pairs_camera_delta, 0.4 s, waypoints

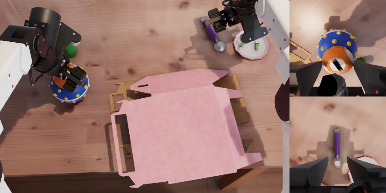R 213 -207 943, -14 8 99, 91 -38 16, 39. L -201 -56 860, 9 18 98, -81 -55 18, 64. Camera 885, 0 -39 -92

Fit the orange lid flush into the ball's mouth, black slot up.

R: position x=+0 y=+0 z=+0 grip=+1 | L: position x=+0 y=+2 z=+3 rotation rx=-1.0 ry=+0.2 rz=+0.3 grip=-11
